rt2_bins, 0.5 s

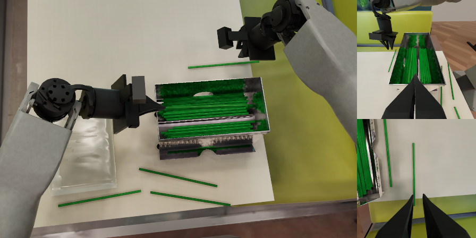R 683 -145 70, 14 25 -96, 99 1 14, 20. L 519 80 171, 0 -88 -47, -100 1 -2, 0. Camera 305 96 844, 27 -8 -96, -10 -99 5

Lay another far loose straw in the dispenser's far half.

0 128 129 112 129 130 128 194 128 128 128 128 128 128 255
